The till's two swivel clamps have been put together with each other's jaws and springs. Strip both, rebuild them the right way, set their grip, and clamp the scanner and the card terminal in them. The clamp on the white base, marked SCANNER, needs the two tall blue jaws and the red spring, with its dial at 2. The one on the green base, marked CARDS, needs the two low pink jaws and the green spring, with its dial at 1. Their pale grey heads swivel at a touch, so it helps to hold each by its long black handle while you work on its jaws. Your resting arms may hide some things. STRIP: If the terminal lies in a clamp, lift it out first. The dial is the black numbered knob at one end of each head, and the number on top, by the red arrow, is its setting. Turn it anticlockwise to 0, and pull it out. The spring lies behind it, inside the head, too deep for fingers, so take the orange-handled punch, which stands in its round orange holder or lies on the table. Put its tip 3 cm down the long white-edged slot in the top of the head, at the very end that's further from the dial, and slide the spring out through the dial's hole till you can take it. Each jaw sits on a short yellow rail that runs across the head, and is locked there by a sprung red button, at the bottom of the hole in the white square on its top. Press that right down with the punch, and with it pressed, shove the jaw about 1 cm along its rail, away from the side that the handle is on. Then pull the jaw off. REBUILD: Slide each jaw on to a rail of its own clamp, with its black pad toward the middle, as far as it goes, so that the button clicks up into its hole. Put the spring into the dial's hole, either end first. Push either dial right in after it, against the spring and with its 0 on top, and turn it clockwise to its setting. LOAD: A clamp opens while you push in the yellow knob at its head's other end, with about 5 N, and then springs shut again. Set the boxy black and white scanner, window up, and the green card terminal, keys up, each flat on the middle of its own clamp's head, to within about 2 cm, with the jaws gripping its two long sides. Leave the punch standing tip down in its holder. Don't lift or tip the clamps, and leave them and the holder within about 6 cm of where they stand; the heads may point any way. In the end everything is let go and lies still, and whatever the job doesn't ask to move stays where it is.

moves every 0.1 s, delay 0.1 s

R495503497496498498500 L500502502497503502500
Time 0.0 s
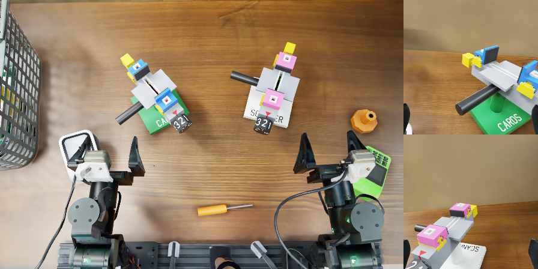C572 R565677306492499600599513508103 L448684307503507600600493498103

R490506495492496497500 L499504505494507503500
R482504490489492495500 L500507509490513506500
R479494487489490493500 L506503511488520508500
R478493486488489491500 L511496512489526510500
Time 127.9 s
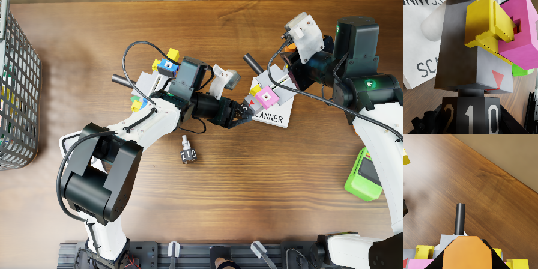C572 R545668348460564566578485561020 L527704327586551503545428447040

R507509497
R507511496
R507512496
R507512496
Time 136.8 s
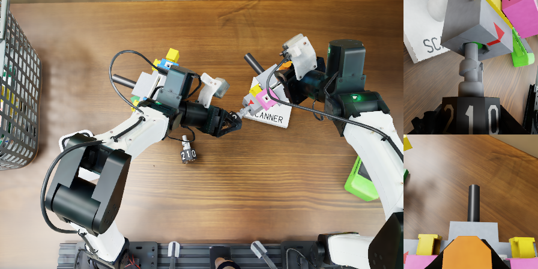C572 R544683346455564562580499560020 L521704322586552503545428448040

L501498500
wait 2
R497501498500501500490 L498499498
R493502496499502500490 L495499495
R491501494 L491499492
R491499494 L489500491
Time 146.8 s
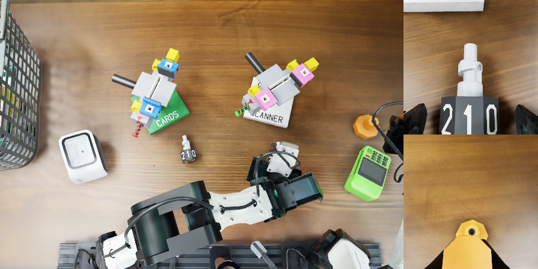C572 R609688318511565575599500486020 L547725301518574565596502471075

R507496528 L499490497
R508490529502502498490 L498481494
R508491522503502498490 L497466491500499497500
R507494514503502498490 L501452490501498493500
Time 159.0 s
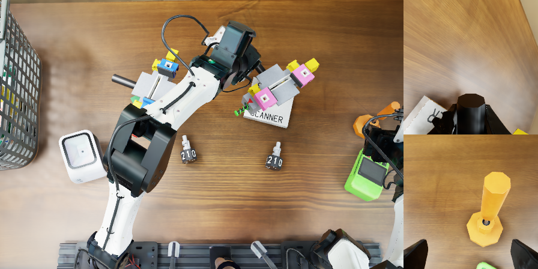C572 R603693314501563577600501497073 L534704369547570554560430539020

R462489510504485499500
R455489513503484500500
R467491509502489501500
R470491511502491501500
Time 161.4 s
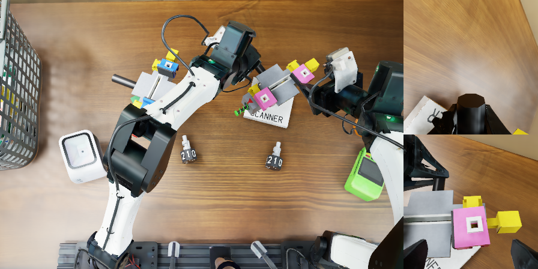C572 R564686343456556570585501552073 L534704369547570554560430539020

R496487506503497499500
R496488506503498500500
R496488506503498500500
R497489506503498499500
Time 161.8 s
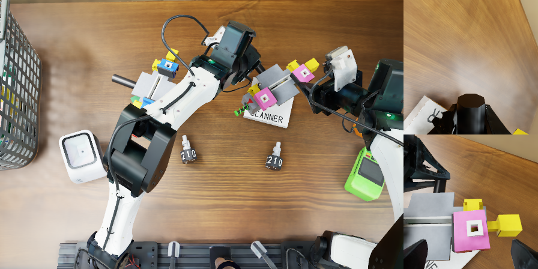C572 R564684344456555571585501553073 L534704369547570554560430539020

R497491504
R498495502
hold
hold
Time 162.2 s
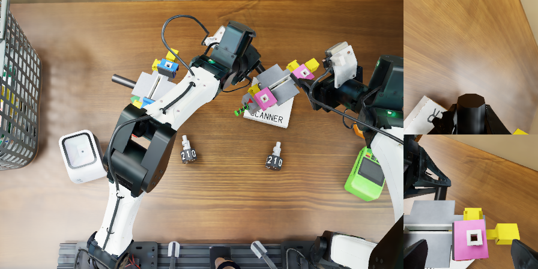C572 R563683344455554571584499554073 L534704369547570554560430539020

hold
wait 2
R498507502
R495513504
R493519506
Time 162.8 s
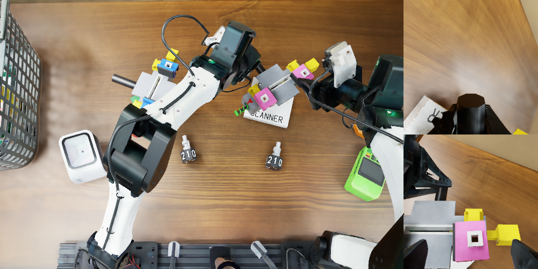C572 R562683346454553572583497555073 L534704369547570554560430539020

R495524504
R498524499496502501500
R500525498495503501500
R500522499496503501500
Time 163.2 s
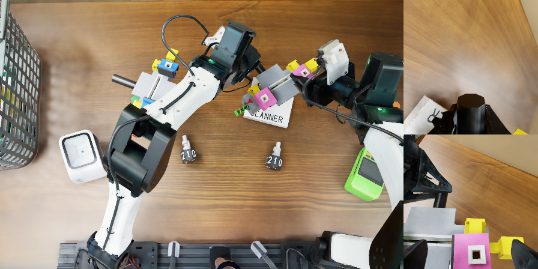C572 R560685348453552572583497556073 L534704369547570554560430539020

R499522499496503501500
R501521497495503501500
R501520497496503501500
R501520498496503500500
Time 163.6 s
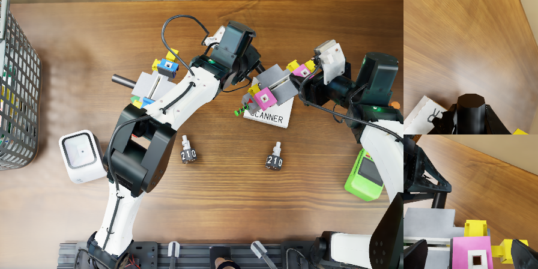C572 R559688350453552572582497557073 L534704369547570554560430539020

R500522498496503500500
R501521498496503500500
R502519496496503500500
R503516495496503500500
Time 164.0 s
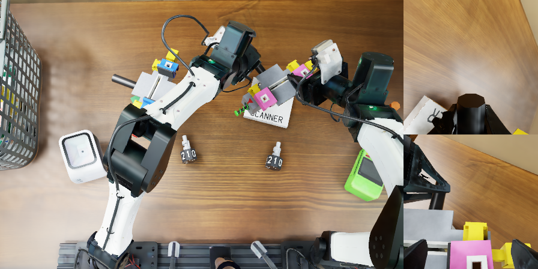C572 R559689351453552571582497557073 L534704369547570554560430539020

R502515495496503501500
R502514495496503501500
R502514495496503500500
R502512495496502500500
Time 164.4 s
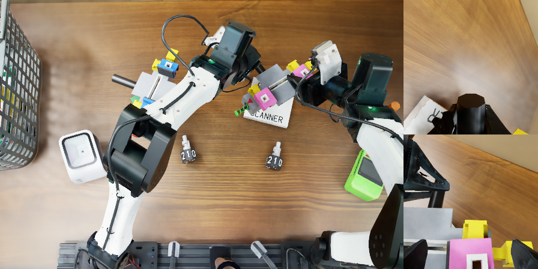C572 R559692350454553571583498555073 L534704369547570554560430539020

R502507497
R501504498
R501502499
hold
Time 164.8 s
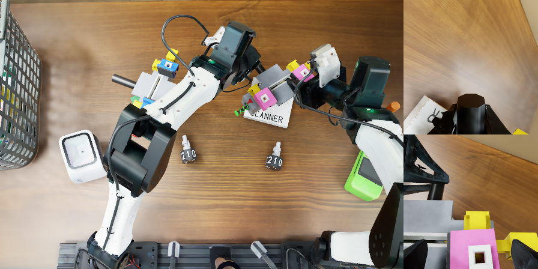C572 R559693349454554571584499555073 L534704369547570554560430539020

hold
hold
R501500500500500500463
R501500500500500500463
R501500500500500500482
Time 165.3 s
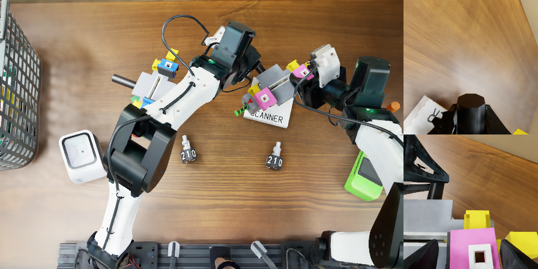C572 R559693349455554571584499555040 L534704369547570554560430539020

hold
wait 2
R503500495500500500506
R506500490
R507500486
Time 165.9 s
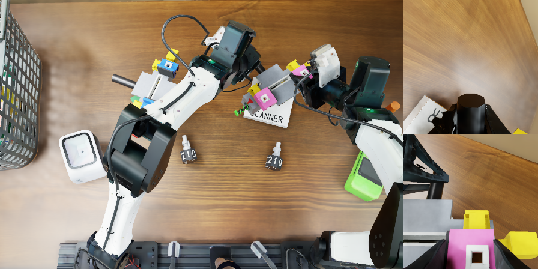C572 R559693349454554571584500555040 L534704369547570554560430539020

R508500484
R507500486
R505500490
R504500490
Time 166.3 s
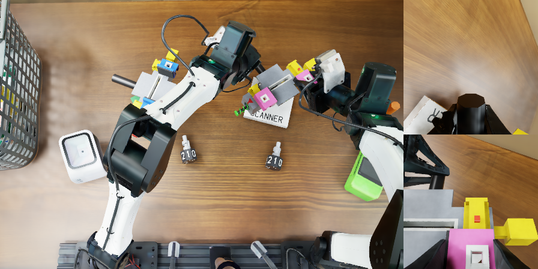C572 R562693346454554571584500555040 L534704369547570554560430539020

R505500490
R506500488
R506499489
R504497491
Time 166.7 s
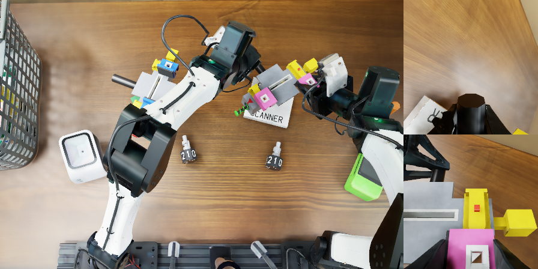C572 R563696343455556569584502554040 L534704369547570554560430539020

R501490497504499499500
R500488498505498499500
R500489499504498499500
R500488499504499500500
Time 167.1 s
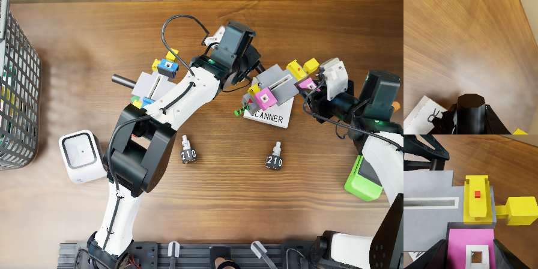C572 R564696342455557569584502554040 L534704369547570554560430539020

R499488499504499500500
R499489500504499500500
R499494500
R500498500
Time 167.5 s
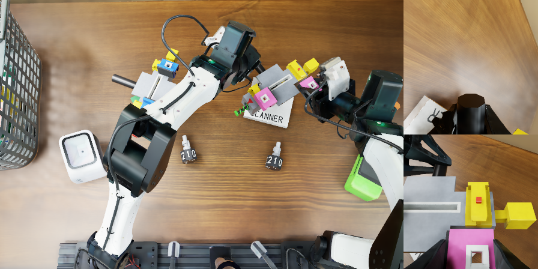C572 R563694342454555570584500555040 L534704369547570554560430539020

hold
hold
hold
hold
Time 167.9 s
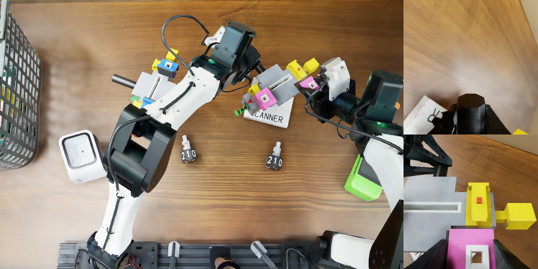C572 R563694342454554570584500555040 L534704369547570554560430539020

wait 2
R505497492500500500490
R511494483
R514504475499498499490 L500500500500500501536
R512517471499497499490 L500500500500500501536
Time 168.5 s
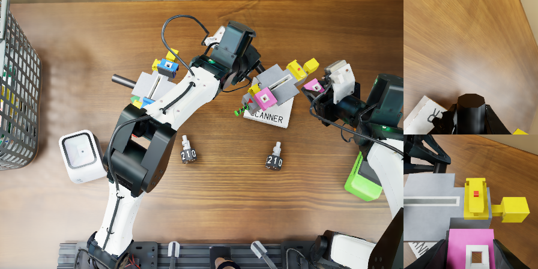C572 R567692338455554571584499554040 L534705368547571552559431542035

R509526472498496499490 L501497503502501501521
R507531473498496499490 L502496504504502501500
R507530476500496499490 L502496503504502501500
R506530477500496499490 L502497503503502502500
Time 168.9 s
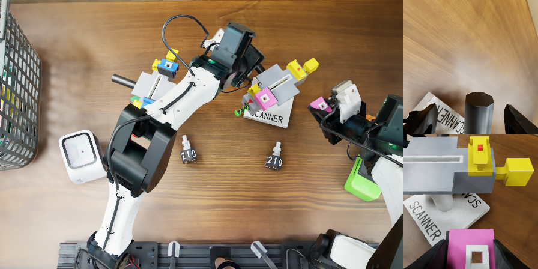C572 R572703327455556569584500555040 L534705368547571553558430542056

R506533479500496499490 L497492498502502502500
R505536481499495499490 L494486495
R504538482498496500490 L492482492
R501536486497496501490 L487468489
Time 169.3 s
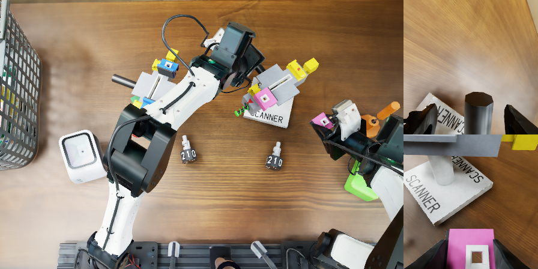C572 R574712322455556569583498556040 L533705367546572552560432542056

R499533491498496501490 L484455487502499498500
R497527494498497501490 L486454489502499497500
R496523494497498502490 L482454492501498496506
R497519496497499502490 L476458494499497495506
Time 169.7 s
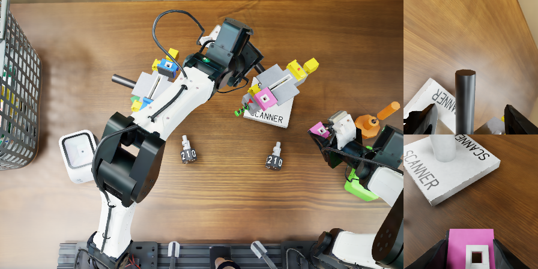C572 R575720320454556568581496558040 L531694363547572552560431541059

R498519497497499502490 L471457496498496495500
R497516496497499502490 L478463499499496495500
R497511496497499503490 L476462498500496494500
R497507497497499502490 L472460497500497493500
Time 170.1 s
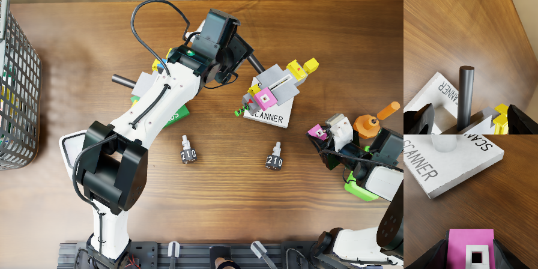C572 R575723320453557568581497558040 L523688361546573550558433546061

R498506497498500502490 L464456496500496493500
R498506498498500502490 L471462497501497494500
R497507497497500502490 L471469494501498494500
R498506498497500502490 L468477491499499495500
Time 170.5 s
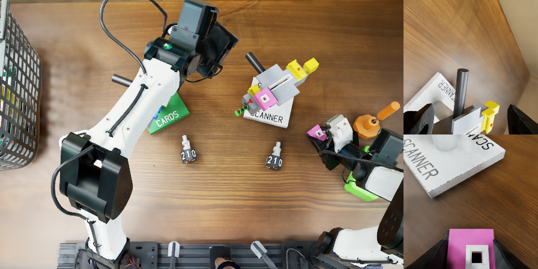C572 R574724320453557568581497559040 L514677362548571552553430548061

R498503499 L459480489497498496500
R499502499 L468481492499499496500
L469483490500499496500
L466487487499500496500
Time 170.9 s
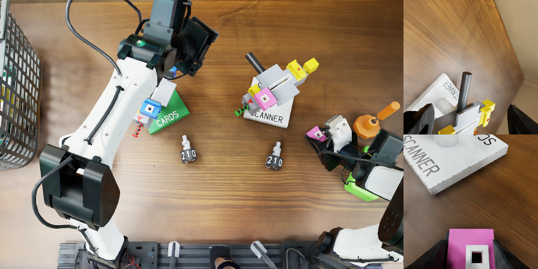C572 R574724319453557567581498559040 L503673360549571551549429551061

L458489486498499496500
L467488490500500497500
L469490489500501497500
L467494487499501497500
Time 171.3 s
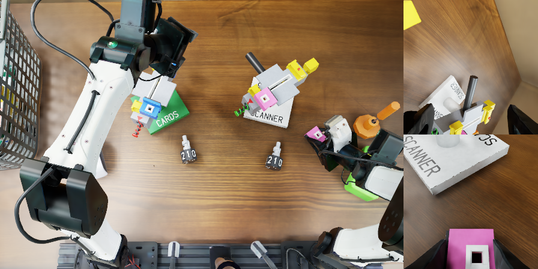C572 R574724319452557567581499559040 L491671359549571551546429554061

L459496486498500496500
L469494489500500497500
L471495489501501496500
L469499487500501496500
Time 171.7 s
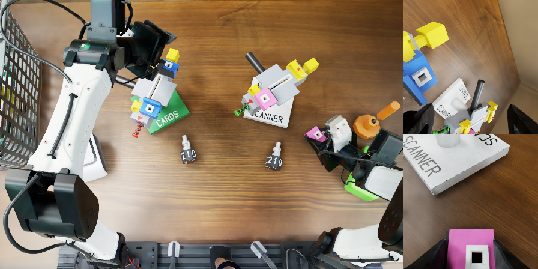C572 R574724319452557567581499559040 L479672357550571550543430556061

L460502486499500496500
L471500488500500497500
L474502488500501497500
L472504487500501496500
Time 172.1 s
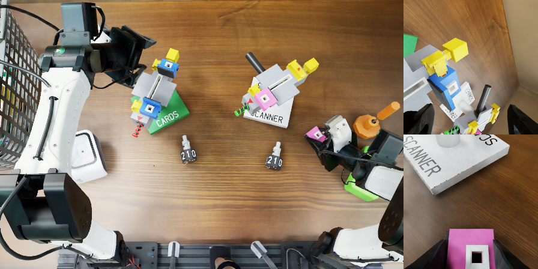C572 R574724319452557567581499559040 L468674355550571549540430559061

L463508487499500496500
L473505489500500496500
L477509490500501496500
L476517489499501496500
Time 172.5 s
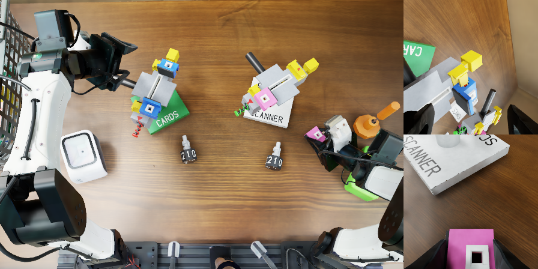C572 R574724319452557567581499559040 L457677353551570550537430561061

L468522489498500495500
L477519491498500496500
L483525493498501496500
L488529493497501495500
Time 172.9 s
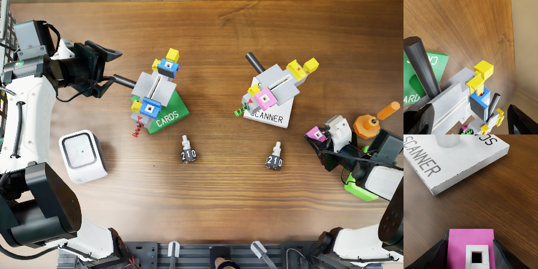C572 R574724319452557567581499559040 L448682351552569550534430562061

L485531494497500495500
L486528494497499495500
L490522495498500496500
L494518496498500496500
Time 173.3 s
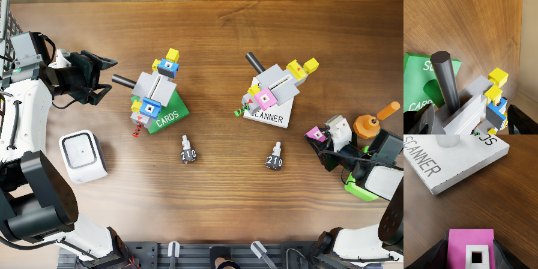C572 R574724319452557567581499559040 L443690350553569549532430564061

L495517497498500496500
L496516496498500496500
L496516496498499496500
L497515496498499496500
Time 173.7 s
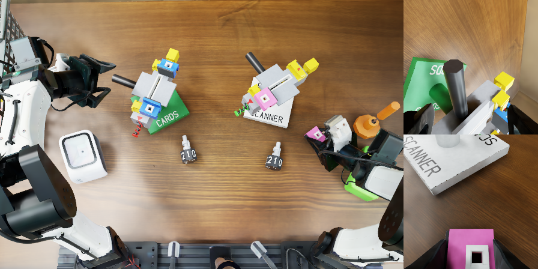C572 R574724319452557567581499559040 L442693350554569549531430564061

L497515496498499496500
L497514496497499496500
L498512496498499497500
L499509497498500497500
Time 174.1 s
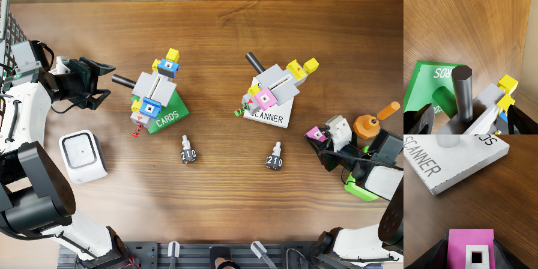C572 R574724319452557567581499559040 L442695350554569549530430565061

L499507497498500497500
L499506497498500497500
L499505497499499497500
L499504497
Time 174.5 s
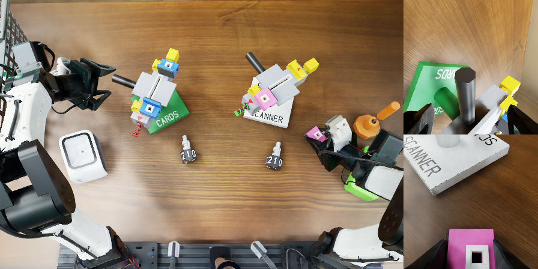C572 R574724319452557567581499559040 L441696350555568548530430565061

L499505497
L500503498
L500503499
hold
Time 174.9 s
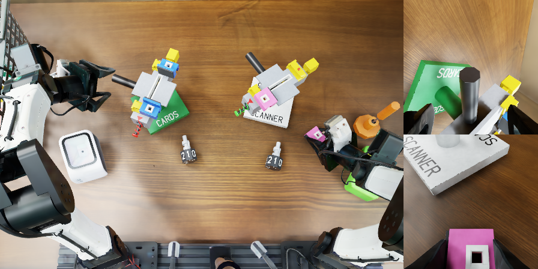C572 R574724319452557567581499559040 L441697349556568548528430566061

hold
hold
hold
hold
R500499500500500500536 L504506504
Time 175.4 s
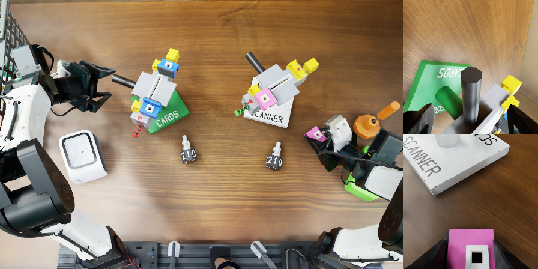C572 R574724319452557567581499559040 L441697349556568548528430566061

R500499500500500500536 L509511509
R499497501501499501521 L513515510
R498496502 L516517509499501499500
R500485498502499501500 L518515508
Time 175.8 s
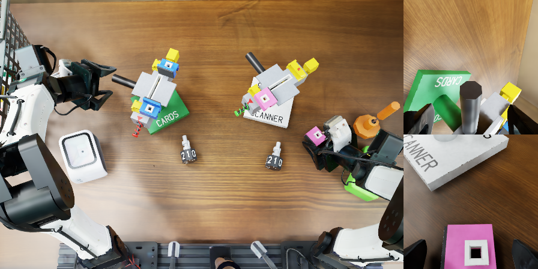C572 R575726319454559566582500558074 L442701353556566550526428565061

R503475494 L517514507
R505460492505497500500 L513509504
R506451493508494499500 L509505502
R504457496510493498500 L506502501
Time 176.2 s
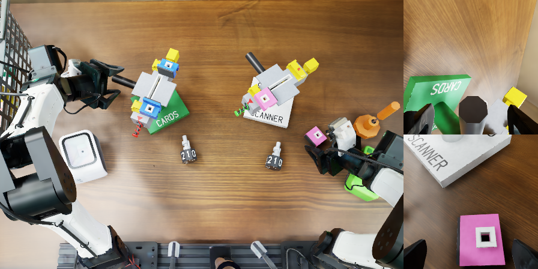C572 R575719313451561562582507557074 L445704354557566550526428565061

R491460498511491497500 L505501501
R477463497509489498500 L505502501
R469462496508489499500 L505501501
R475469499507491499500 L504501501
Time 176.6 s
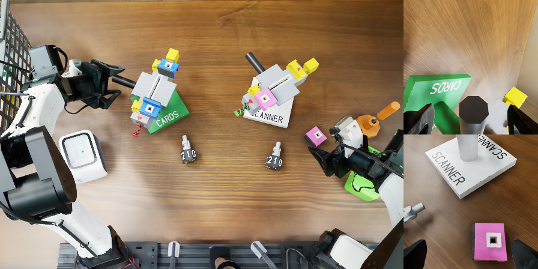C572 R571709311447559561577502564074 L446704354557566549526429565061

R473472500505493500500
R467474500503494502500
R461472499503495502500
R472478500501498502500
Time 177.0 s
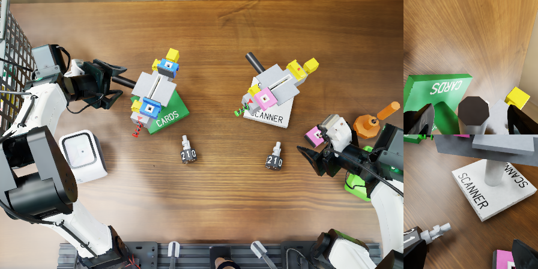C572 R560701310442557558569498572074 L447705354556567549527429565061

R472481500500499502500
R469482502499499501500
R463477503501498501500
R474479505
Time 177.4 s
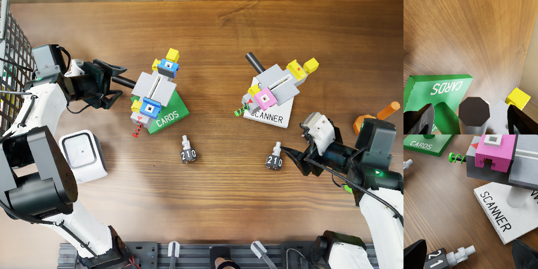C572 R547696310437557553564499577074 L447705354556567549527429566061

R474480505501501501500
R470481506501501501500
R463478506501500501500
R473481506
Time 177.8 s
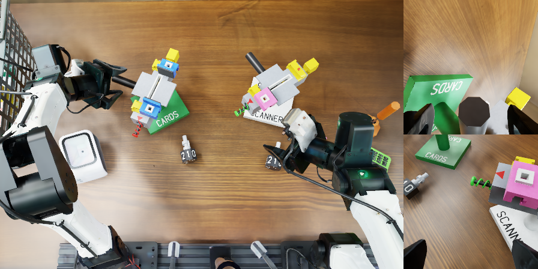C572 R537692310435557550561499579074 L447705354556567549527429566061

R473482508501502502500
R469483509501501501500
R462482508501500501500
R472484508
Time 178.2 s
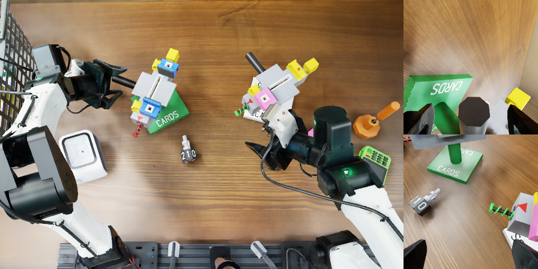C572 R526688311433557548558500582074 L447705354556567549527429566061

R472485509501502502500
R468485510501501502500
R461483510501499502500
R470485509
